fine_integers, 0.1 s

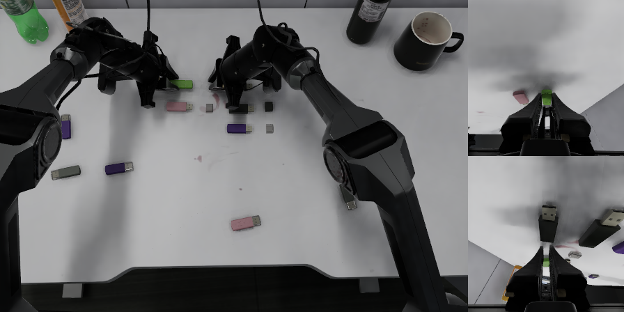R 492 19 16, 14 49 -86, -99 1 -16, 9. L 490 110 24, 15 -50 -85, 98 -1 17, 17. Camera 0 -1 852, 37 -2 -93, 0 -100 2
49202,1890,1638,-19029,18337,3398,879,48978,11021,2412,19112,18134,-3361,1742

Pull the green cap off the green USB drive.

49281,1793,1433,-18879,18241,3350,892,48876,11029,1781,19074,18067,-3451,384
